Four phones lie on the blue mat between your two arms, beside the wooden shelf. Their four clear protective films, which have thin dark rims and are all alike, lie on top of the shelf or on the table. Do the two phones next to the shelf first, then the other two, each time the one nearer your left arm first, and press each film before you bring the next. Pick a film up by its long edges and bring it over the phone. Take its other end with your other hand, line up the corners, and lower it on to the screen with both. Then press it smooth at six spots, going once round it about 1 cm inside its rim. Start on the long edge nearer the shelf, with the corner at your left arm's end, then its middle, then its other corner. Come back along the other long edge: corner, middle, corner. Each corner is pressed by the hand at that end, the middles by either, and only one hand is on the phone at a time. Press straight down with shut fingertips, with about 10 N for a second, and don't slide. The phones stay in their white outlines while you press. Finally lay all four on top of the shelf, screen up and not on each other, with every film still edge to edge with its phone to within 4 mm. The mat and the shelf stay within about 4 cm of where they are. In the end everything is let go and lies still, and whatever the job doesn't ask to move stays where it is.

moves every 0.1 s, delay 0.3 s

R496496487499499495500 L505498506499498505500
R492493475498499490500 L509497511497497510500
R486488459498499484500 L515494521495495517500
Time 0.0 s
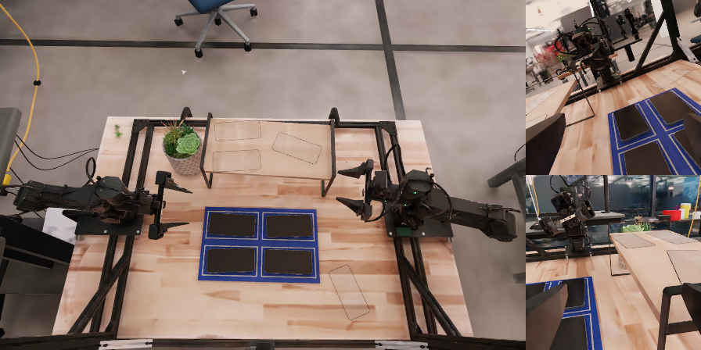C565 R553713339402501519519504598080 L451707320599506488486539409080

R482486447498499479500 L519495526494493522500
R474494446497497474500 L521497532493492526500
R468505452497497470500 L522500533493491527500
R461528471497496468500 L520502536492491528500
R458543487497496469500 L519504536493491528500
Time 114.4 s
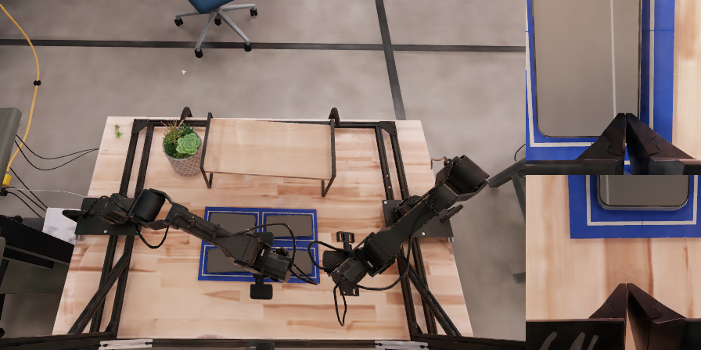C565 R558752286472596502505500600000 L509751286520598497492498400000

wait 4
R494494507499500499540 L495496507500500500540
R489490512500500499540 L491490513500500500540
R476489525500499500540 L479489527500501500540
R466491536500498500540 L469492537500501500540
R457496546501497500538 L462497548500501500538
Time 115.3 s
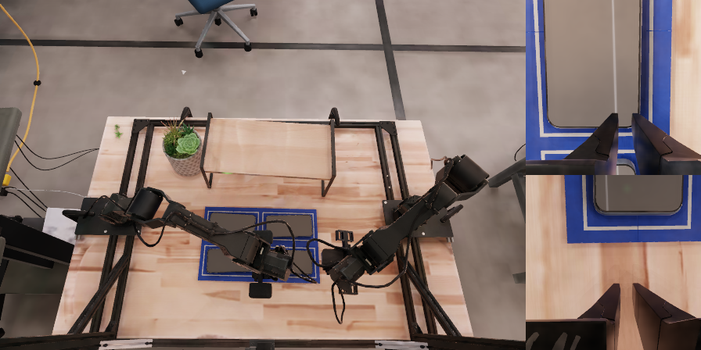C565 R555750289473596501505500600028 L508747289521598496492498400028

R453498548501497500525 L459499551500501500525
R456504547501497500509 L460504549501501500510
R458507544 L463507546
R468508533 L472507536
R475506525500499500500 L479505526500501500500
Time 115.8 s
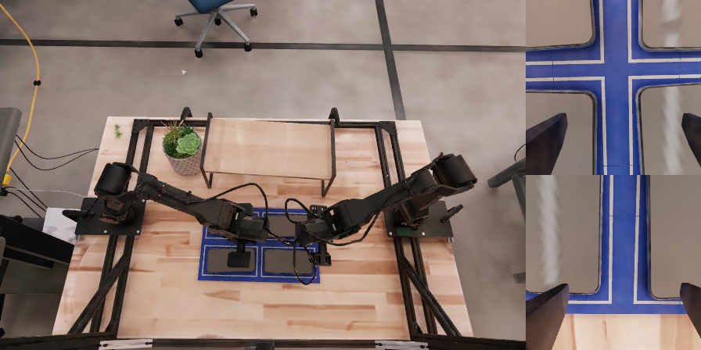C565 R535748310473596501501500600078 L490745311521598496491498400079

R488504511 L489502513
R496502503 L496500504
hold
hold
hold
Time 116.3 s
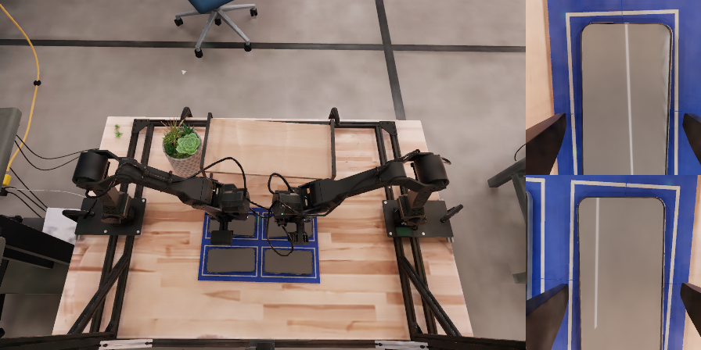C565 R525751320473596500499500600078 L481747323521598496489498401079

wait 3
R500505500 L501505500
R500511501 L500511500
R501514500 L500514500
R501514500 L499515500
R501512500 L500512500
R500509500 L500509500
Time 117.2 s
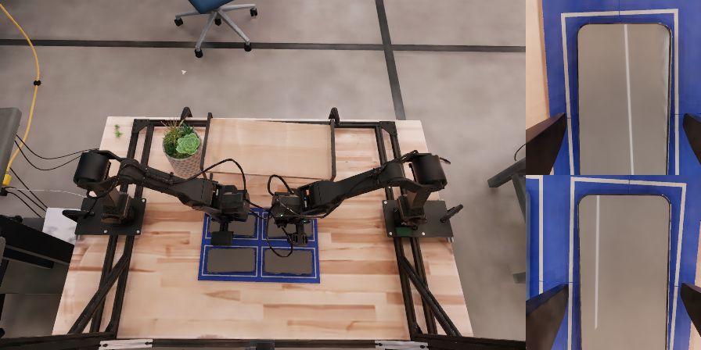C565 R525754320473596500499500600078 L481749322522597496489498401079

R501506500 L499506500
R501503500 L500504500
R500501499500500500481 L500502500500500500481
R500501500500500500481 L500501500500500500481
R500500500500500500487 L499501500500500500487
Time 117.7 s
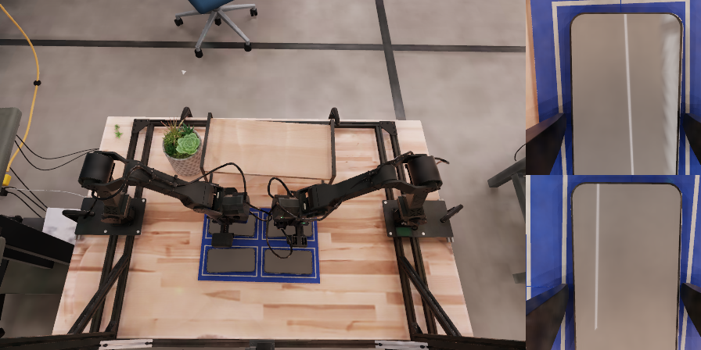C565 R525758321473596500499500600078 L481753322522597496489498401079

R501501500500500500487 L499501500500500501487
R501500500500500500487 L499501500500500501487
hold
hold
hold
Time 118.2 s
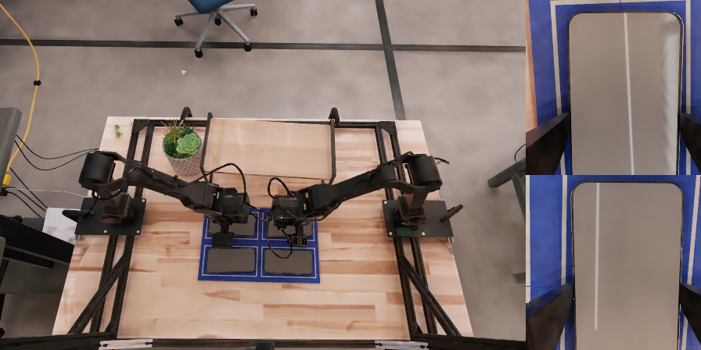C565 R525758320473596500499500600073 L481753322522597496489498401074

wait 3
R500487500 L500488500
R500475500 L499475501
R500454501 L501455505
R500440503 L503442509
R502430506 L505434519
R503427509500502501490 L505433526501501499490
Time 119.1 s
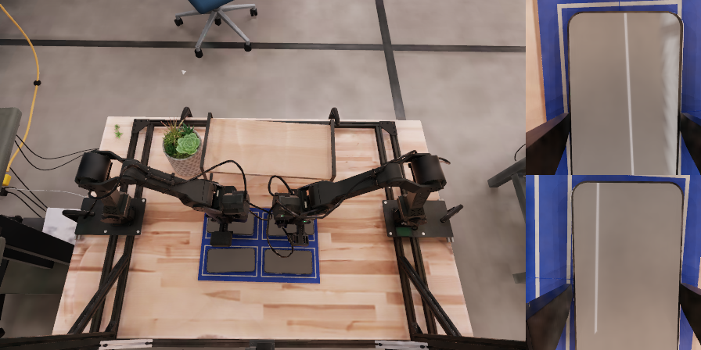C565 R525750320474596500499500600073 L481745323520598495490497401074

R504435526 L506436536
R506446542500503501490 L507441543
R507470560 L507458555
R508488569501502500490 L507474565501500499490
R507499573501502500490 L506491570
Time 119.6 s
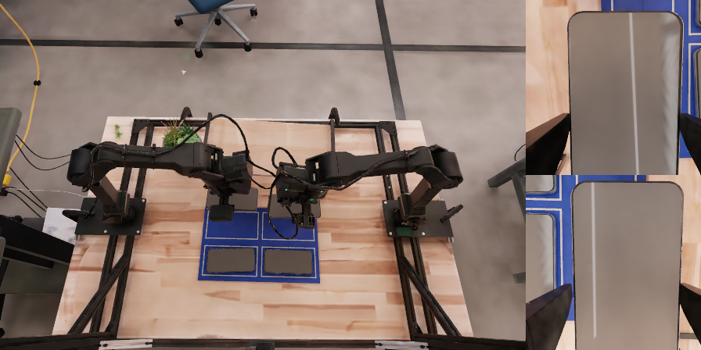C565 R526718331473596500502500600073 L484714337521598495489498401074

R507500572 L506500571502501500490
R507499571501502501490 L506505570
R507499570 L506504569
R505502557501502500490 L504506555
R503505545 L503508542
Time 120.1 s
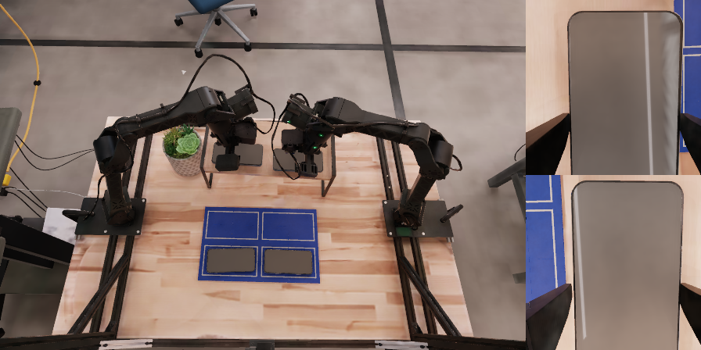C565 R530715366473596501506500600073 L488709371521598496489498401074

R501513524 L503514522
R501518511 L502518510
R499514502 L501514502
R500506501 L501506501
hold
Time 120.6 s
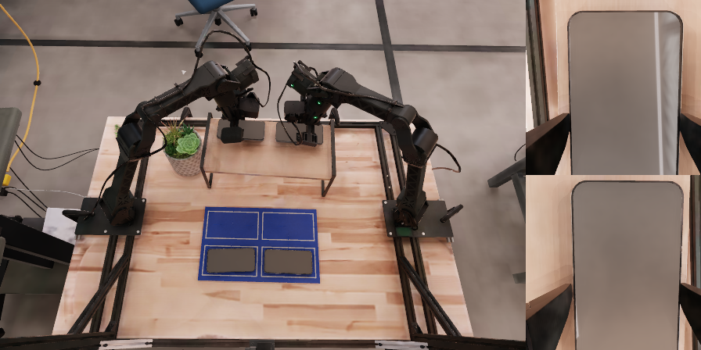C565 R532721385473596502508500600073 L489716389521598495489497401074

R500501500 L500501500
hold
hold
hold
hold
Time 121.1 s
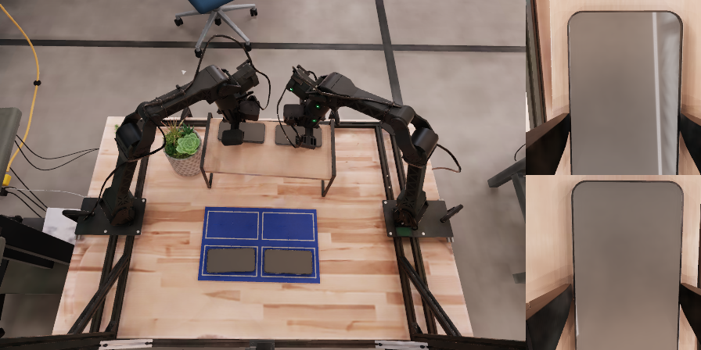C565 R532722385472596502508500600073 L489718389522597495489497401074

hold
R500499501500500500514 L500500500500500500514
R500500500500500500507 L500500500500500500507
R500500500500500500506 L500500500501500500506
hold
hold
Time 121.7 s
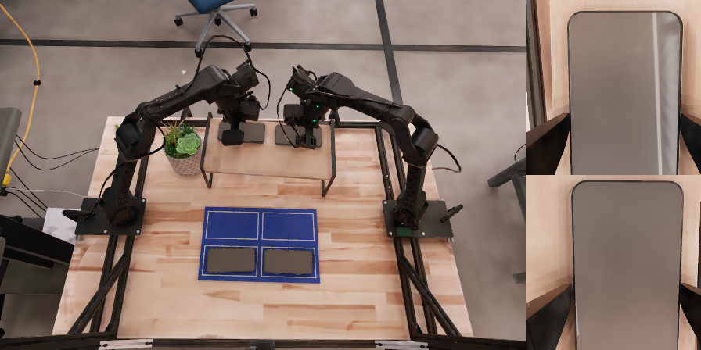C565 R532722385472596502508500600078 L489718389522597495489497401078

hold
hold
R500492500 L500492500
R500485500 L500484500
R499482493 L499482492
R499484485 L498484485
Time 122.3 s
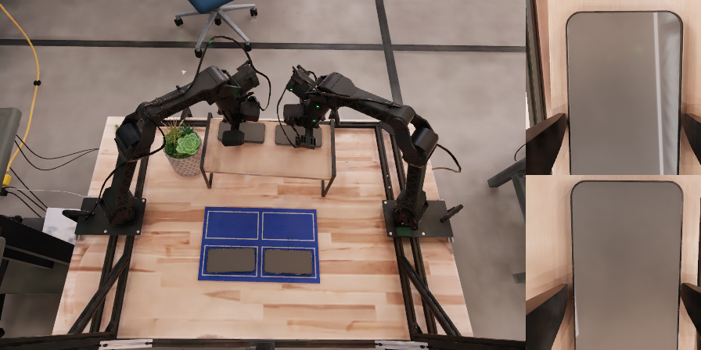C565 R532721385472596502508500600078 L490717389522597496488498401079

R497491463 L497488465499499500500
R495496447 L496491448
R494500435499499500500 L495495435499498500500
R494500432 L494497432
R494500430 L494504431499498500500
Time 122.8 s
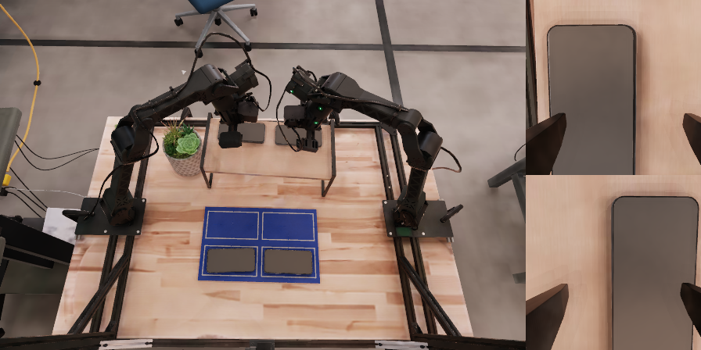C565 R531715375473596502508500600078 L489710380522597495489498401079

R494503431 L494511431499498500500
R493511432499500501500 L495522433499497500500
R493518433 L496530436
R493528437499499500500 L496537440499498500500
R494535440 L496541442
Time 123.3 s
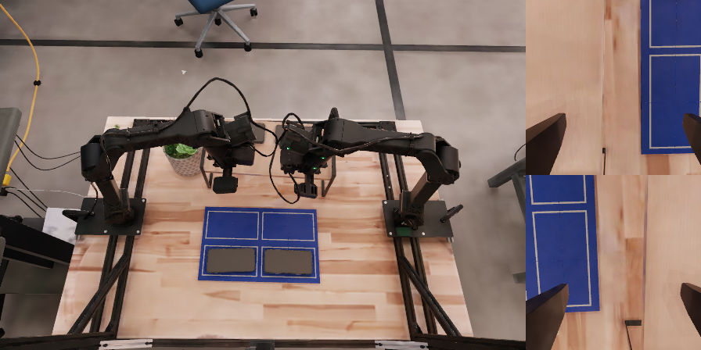C565 R528716337473596502507500600078 L485712342522597496492497400079

R494544446 L496543443499498500500
R494548448 L496542443
R494547451499500500500 L496541444499498501500
R494546453 L496540446499497501500
R495537464 L497532457
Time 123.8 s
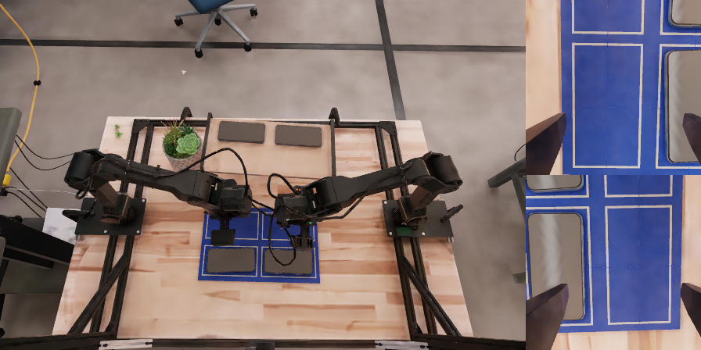C565 R525735308473596501506500600078 L483732313522597496495497400079

R497529472 L497526466
R498514486 L499514484
R499505496 L499505495
hold
hold
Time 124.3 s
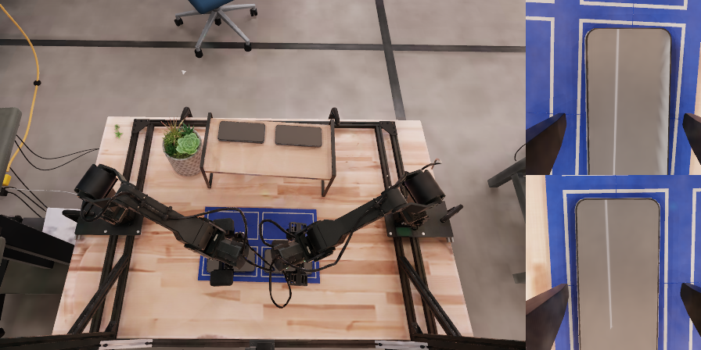C565 R523751291473596501505500600078 L481746293522598497497497400079

hold
hold
R500505500500499500500 L500505500
R501511500 L500511500
R501514500 L500513500
R500514500 L501513500
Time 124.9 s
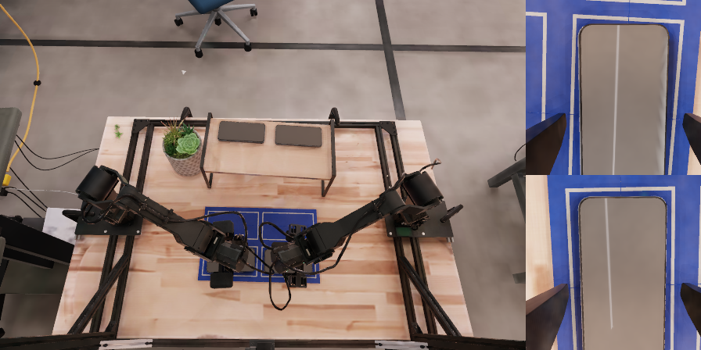C565 R523752291473596501505500600078 L481747294522598497498498400079

R500512500 L501510499
R500509500 L500509500
R500506501 L499506500
R501504500 L500504500
R501503500500500500481 L500502500500500500481
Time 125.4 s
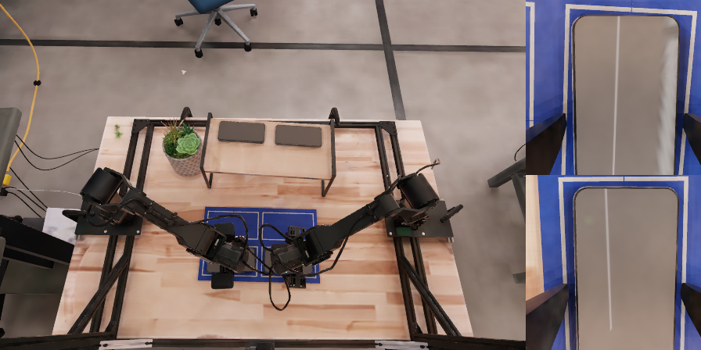C565 R523757291473596501505500600078 L481752294522598497498498400079

R501502500500500500481 L500502500500500500481
R500501501500500500487 L500501501500500500487
R500501501500500499487 L500500500500500500487
R501500500500500499487 L500500500500500500487
hold
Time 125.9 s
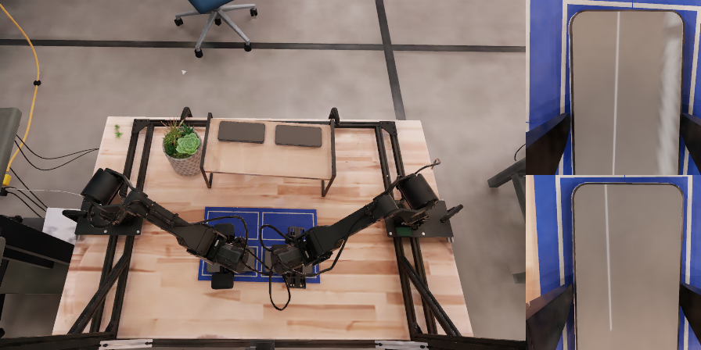C565 R523758292473596501505500600073 L481753294522598497498498400074

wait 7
R500490501 L500490502
R500479503 L500479504
R501466517 L502467519
R503459531 L503462535501501499490
R504455544500500501490 L503459548
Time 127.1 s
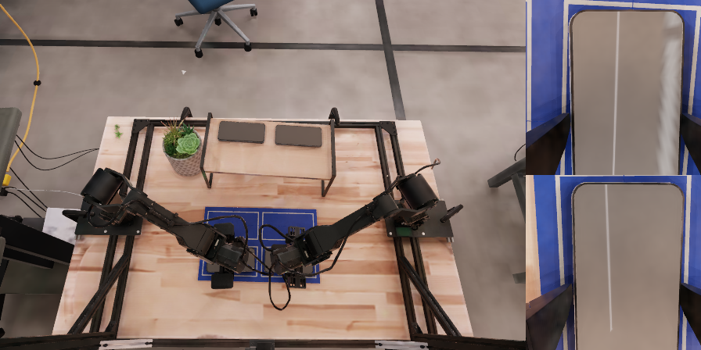C565 R524755292475597501505500600073 L481750294521598497498498400074

R505454548501501501490 L503458552501502499490
R506453550 L504457555500502499490
R506454549 L504457554501503499490
R506456552 L504457555501503500490
R506457553500501501490 L503456555
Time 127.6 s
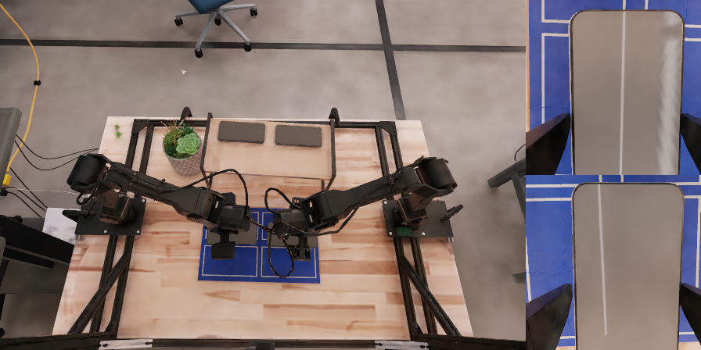C565 R526734312474597502506500600073 L483730316522598497495498400074

R507467557 L503463557501502500490
R506475562501501501490 L504470561501503499490
R505488563 L504484562
R505495561 L504493561501502500490
R503504548 L504503547
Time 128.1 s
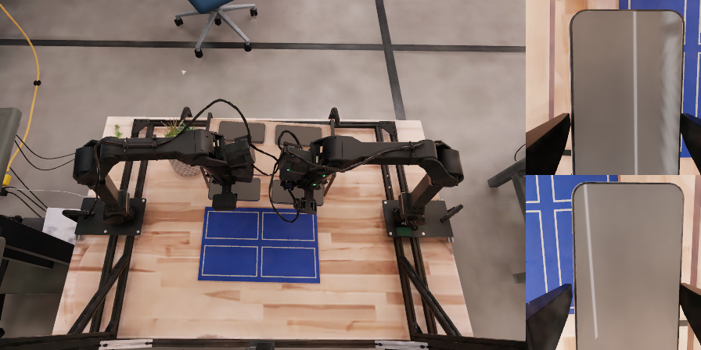C565 R529716340473596501508501600073 L486712345522598496491498400074

R502507535 L503508535501502500490
R500513517 L502513518
R499517508501501501490 L501517508
R499512502 L501513501
R499505501 L501505500
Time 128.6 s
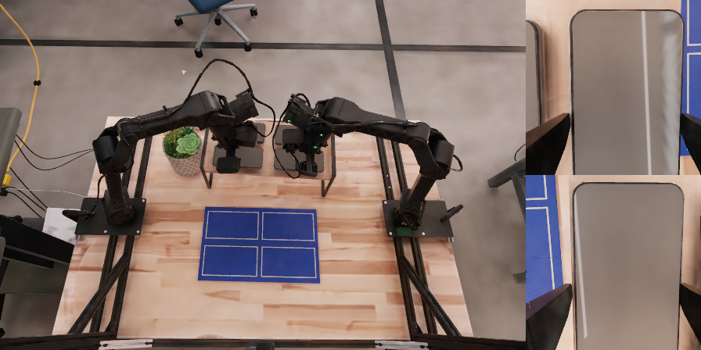C565 R531718362473596501508501600073 L487714366521598495488498401074

L500501500
R500500501 L500502500
hold
hold
hold
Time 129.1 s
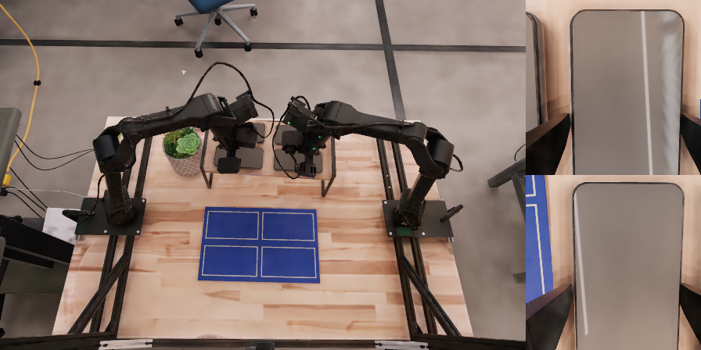C565 R530722362473596502508500600073 L487717366522597495488498401074

hold
R500500500500500500514 L500500500500500500514
R500500500500500500507 L500501500500500500507
R500500500500500500506 L500501500500500500506
hold
hold
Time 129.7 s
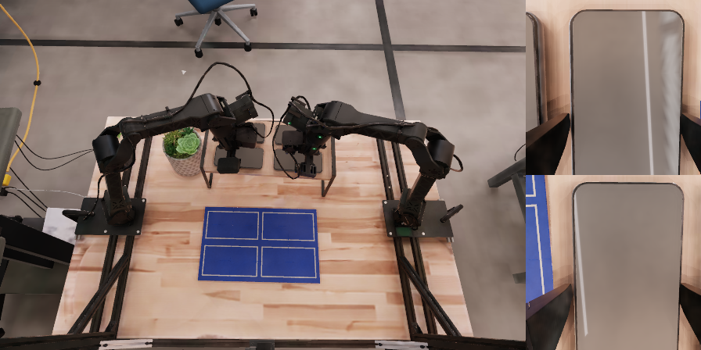C565 R530722362473596502508500600076 L488718366522597495488498401076

hold
R500491500 L499490500
R500482500 L499481500
R507470498 L493469499
R514464496 L485463498
R526467493 L473467498
R534473491 L465473497
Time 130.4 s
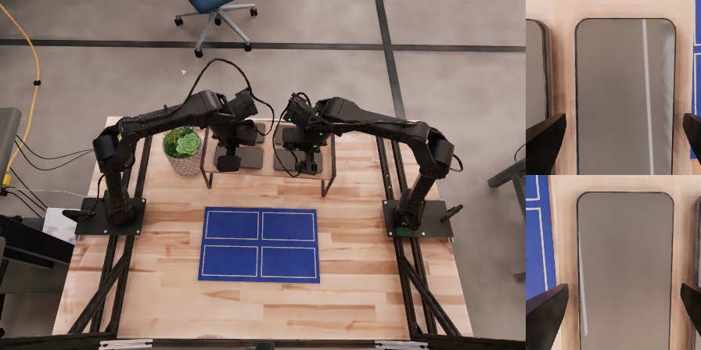C565 R531716362473596502508500600078 L487711366522597495488498401079

R530483492 L469483497
R523487494 L476487498
R512494497 L488495499
R504498499 L496498499
hold
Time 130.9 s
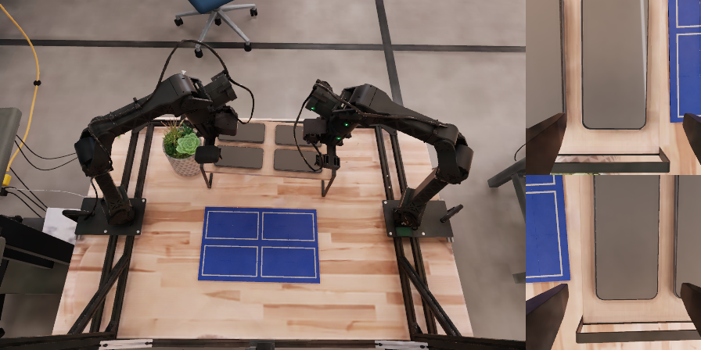C565 R544703359472596502509500600078 L474698365522597496489498401079

hold
hold
hold
hold
hold
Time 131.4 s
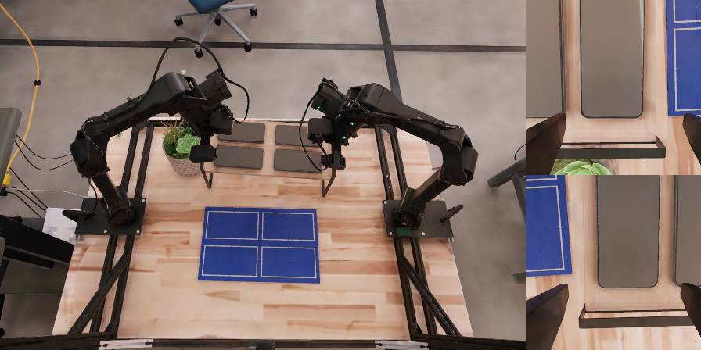C565 R545702358472596502509500600078 L472697365522597495488498401079

hold
hold
hold
hold
hold
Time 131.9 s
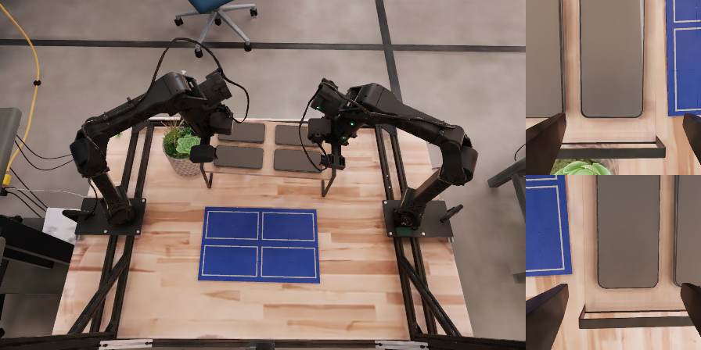C565 R545702358472596502509500600078 L472697365522597495488498401079

hold
hold
hold
hold
hold
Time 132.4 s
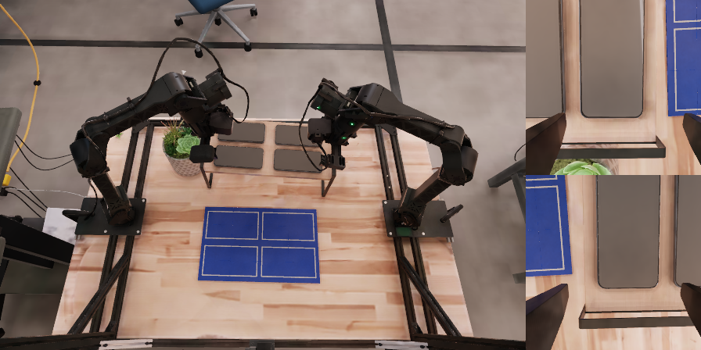C565 R545702358472596502509500600078 L472697365522597495488498401079

done
